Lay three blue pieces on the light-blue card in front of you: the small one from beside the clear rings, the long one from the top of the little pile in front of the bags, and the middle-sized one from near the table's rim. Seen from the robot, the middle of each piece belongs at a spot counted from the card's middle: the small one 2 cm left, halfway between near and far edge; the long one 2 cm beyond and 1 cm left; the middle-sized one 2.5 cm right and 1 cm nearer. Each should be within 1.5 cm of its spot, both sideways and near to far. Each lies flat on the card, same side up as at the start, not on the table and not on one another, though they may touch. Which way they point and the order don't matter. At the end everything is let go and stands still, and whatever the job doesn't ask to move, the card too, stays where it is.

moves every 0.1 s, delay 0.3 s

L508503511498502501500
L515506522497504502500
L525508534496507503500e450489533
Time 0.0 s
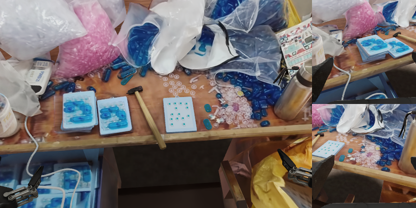C556 R582667338468527591594500534101e608676183 L421666324516530594598500483100e421676170

L530512541494508504500e440483544
L533515543493510505460
L533513543493510504460
L530512544493509504460e456480564
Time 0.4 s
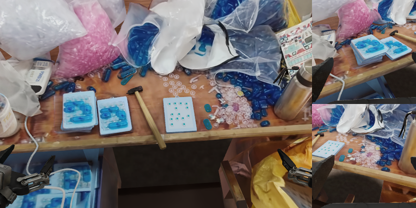C556 R582667338468527591594500534101e608676183 L428669334521535591597503477100e410675180

L530511545494509504462e460474566
L527514545494509505474
L527515546493508504486
L524514548494508504500e485474569
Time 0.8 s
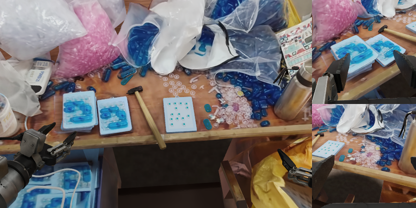C556 R582667338468527591594500534101e608676183 L442674351530545584593505464053e392669204

L520514549494508505500
L517516550493508505500
L517516551494508505500e507477566
L513517552494508505500
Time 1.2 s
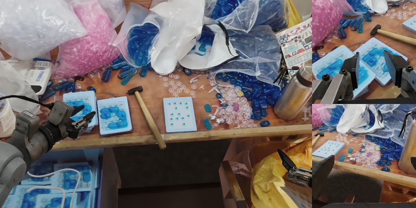C556 R582667338468527591594500534101e608676183 L453680369537555575587507452033e385660231

L512517551493508505500
L512516552493507504500
L511516553494507504500
L509516550494506504500e535471558
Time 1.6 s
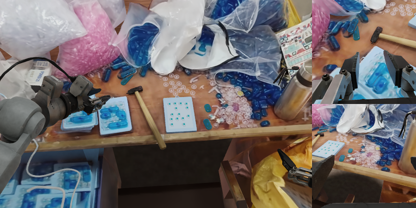C556 R582667338468527591594500534101e608676183 L461687388542564564580507440033e390653257

L507516546494505504500e539469554
L502511535495504504500
L500509525497502503500
L496504514
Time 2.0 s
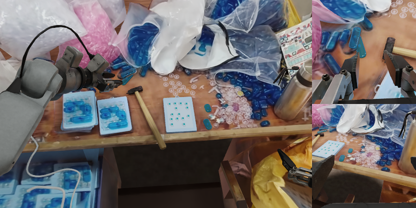C556 R582667338468527591594500534101e608676183 L468694407546571553572505431033e403646280

L497502505
hold
hold
hold
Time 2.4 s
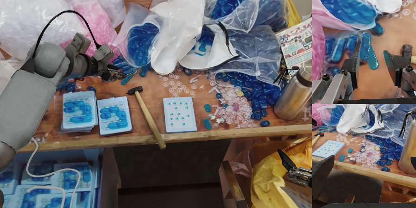C556 R582667338468527591594500534101e608676183 L469697416546574549569505428033e413640291

hold
L508507510500502500500
L514512518500504500500
L513513518499503500500
L503514514
L497515509
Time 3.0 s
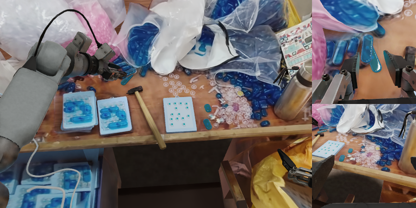C556 R582667338468527591594500534101e608676183 L472698418547574548567505426033e417639293

L498512504
L499509501
L499510500
L499508499499501500476
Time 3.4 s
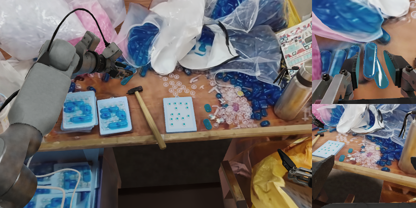C556 R582667338468527591594500534101e608676183 L475703423548574547566505425033e428638299

L500505498499501500476
L499501500500499501483
L499500501500499500493
L500501499500500500493
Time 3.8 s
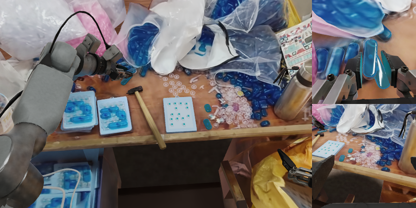C556 R582667338468527591594500534101e608676183 L475705423548574546565505424021e431638300

L499501500500500500493
L500497499
L499495499
L499491496
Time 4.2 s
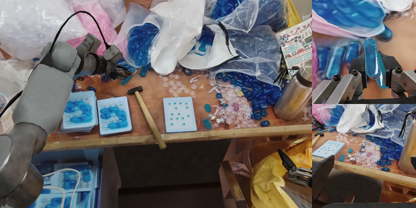C556 R582667338468527591594500534101e608676183 L475705423548575547566505425017e430638300

L499489494
L501492496
L503498498
L502500500
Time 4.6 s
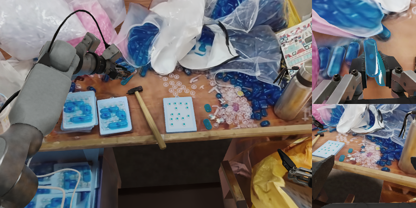C556 R582667338468527591594500534101e608676183 L474703422547575547566505425017e428638299

hold
hold
hold
hold
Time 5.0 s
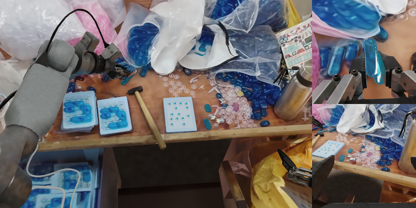C556 R582667338468527591594500534101e608676183 L474702421547575547566505425017e425638297

L505497487500505500490
L508494474500510500490
L517494465500514500490
L528496461500517500490
L540498464500519501490
L542499470500519501490
L545498474500519501490
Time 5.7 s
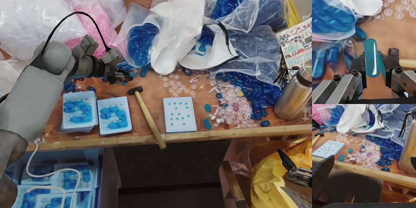C556 R582667338468527591594500534101e608676183 L479699411555574539554505416017e419638295

L545498477501518501490
L543500478501517501490
L542501477500517501490
L535506482500512501490
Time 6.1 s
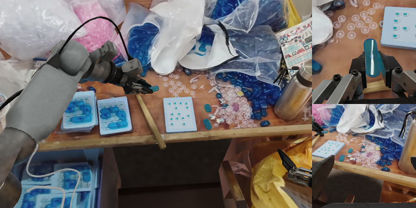C556 R582667338468527591594500534101e608676183 L497698398563574523529505404017e422637296

L526512488500505501490
L511516493
L505518495
L501513498
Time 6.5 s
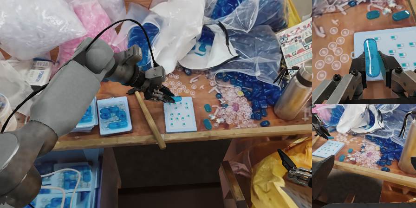C556 R582667338468527591594500534101e608676183 L513699389566574510509506401017e431637300

L499510499
L498506500500500500516
L498504500500500500516
L498502500500500501513
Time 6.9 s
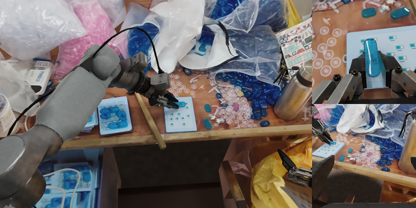C556 R582667338468527591594500534101e608676183 L515704387566574509508505400017e432639300

hold
hold
hold
hold
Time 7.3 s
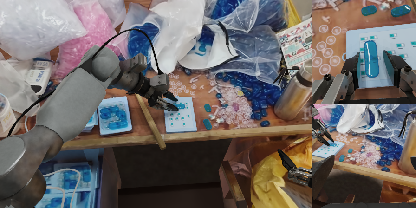C556 R582667338468527591594500534101e609676184 L515705387566574509508505400031e432639300

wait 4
R491505508496501499500 L500494500
R482511516492501497500 L500487500
R467511524489500496500e552482548 L492475497
R461515529486501495500e583448569 L484467494
R458522528483499493460 L469470489
R460525529483500493460 L460476482
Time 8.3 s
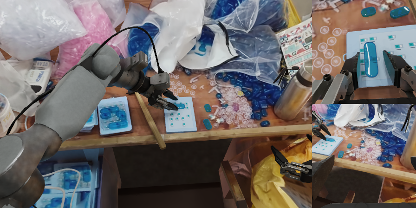C556 R578671343471535589595501531101e615675193 L514702387565575509508505400032e430638299

R466523534484501493460e525459604 L453483479
R467523535484501494460e507464601 L454484479
R472525539484502493472e494464600 L457484479
R472527543482502492484e483456603 L458485481
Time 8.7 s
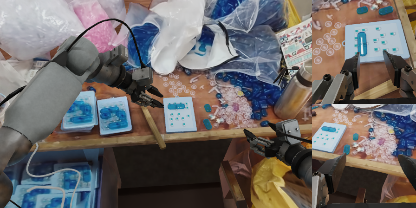C556 R563679355476557578596502529067e640656226 L500692382565575509508505400032e417634294

R474529549481503490495e473451604 L468488486
R475531554480503489500e462444604 L478491490
R480530554481503489500e455439594 L491494494
R487525553483504489500e450436580 L498496499
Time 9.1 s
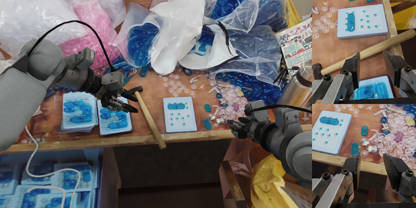C556 R551689365479573565596504527034e639645258 L482687374565575509508505400032e403632285

R498515542490504491500e460451552 L501497500e499491501
R502508529495503495500 L501498500e498490501
R503505513497502498500 L498501500
R501502504e495491505
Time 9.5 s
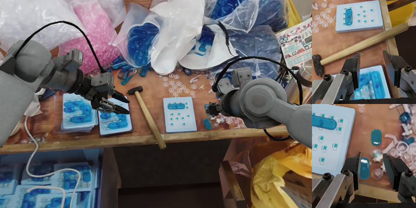C556 R541700381488589545597501525033e625627289 L479685372566575509508505400032e400631282

Re499493502
hold
hold
hold
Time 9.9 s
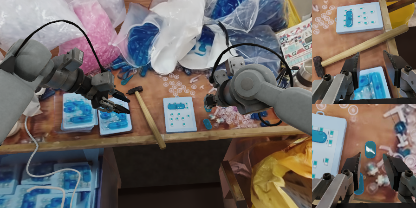C556 R542702386492590542597499523033e619621295 L478685372566575509508506400032e399629282

hold
hold
hold
hold
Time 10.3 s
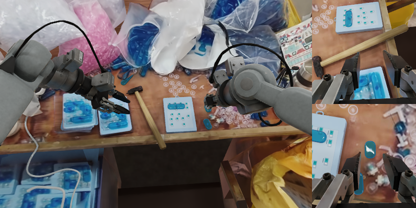C556 R542702386492591542597498523033e619620295 L479685372566575509508505400032e399629282

hold
R498509506
R497518511500499500500
R499522508
R503519503e494490505
R502512500e495483505
R504507501
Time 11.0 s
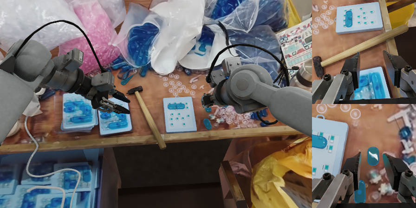C556 R540706389491590542597499524033e617621297 L479685372566575509508505400032e399629282

R502503501500500499476
R501502500500499499476
R501501500500500499483
R501501500500500500493
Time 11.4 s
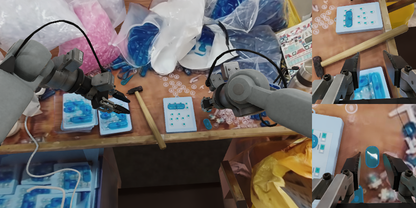C556 R540710389491590542597499523030e615618298 L479685372566575509508505400032e399629282

R501501500500500500493
R502501500500500500493
R502496500
R501492499
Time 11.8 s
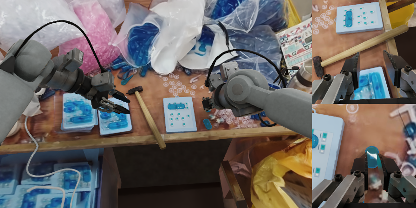C556 R540710389491590542597499524016e615618298 L479685372566575509508505400032e399629282

R495480499e497476502
R490470498e495469503
R493477501
R498492501
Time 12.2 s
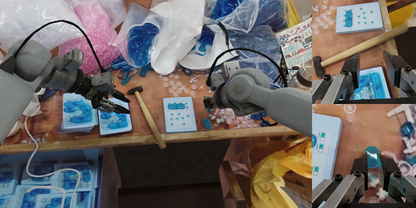C556 R541709389491591541597499523016e615617298 L479685372566575509508505400032e399629282

R501502498
hold
hold
hold
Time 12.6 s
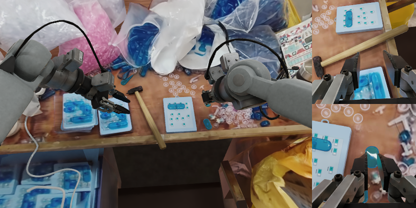C556 R539702389491590542597499524017e614610299 L479685372566575509508505400032e399629282

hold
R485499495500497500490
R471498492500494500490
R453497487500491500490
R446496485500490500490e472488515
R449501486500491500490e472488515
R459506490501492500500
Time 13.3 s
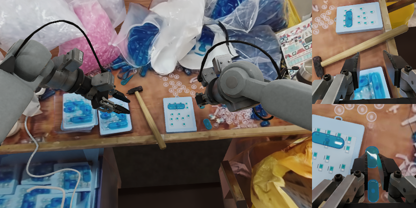C556 R531702387489591541596498529016e611609301 L479685372566575509508505400032e399629282

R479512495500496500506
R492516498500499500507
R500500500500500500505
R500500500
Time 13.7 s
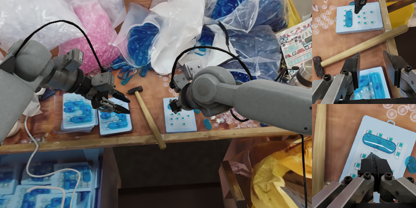C556 R513703382484590540592498540003e602607306 L479685372566575509508505400032e399629282

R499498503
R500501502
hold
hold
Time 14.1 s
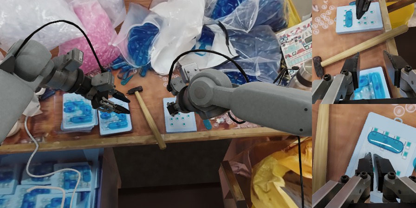C556 R512705382484591539591498541007e601608306 L479685372566575509508505400032e399629282

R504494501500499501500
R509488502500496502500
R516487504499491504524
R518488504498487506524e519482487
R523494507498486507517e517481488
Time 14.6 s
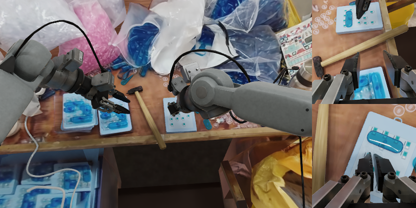C556 R513704382482591538590500543007e602607306 L479685372566575509508505400032e399629282

R527497509498486506505
R529502508497487506500
R526502508498487507500
R525503508498487507500e495492501
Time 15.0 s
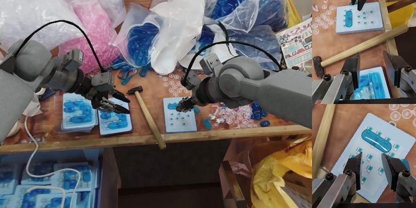C556 R519701382466589531579509560030e609603301 L479685372566575509508505400032e399629282

R526504508497486506500e488491506
R527503511498487504500
R525502512499489505500
R516504508500495502500
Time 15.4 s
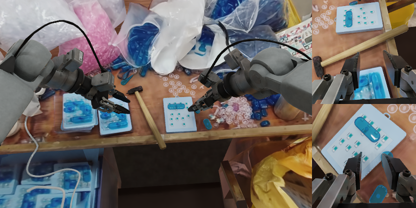C556 R527702383451585517562521576030e611603300 L479685372566575509508505400032e399629282

R508503506
hold
hold
hold
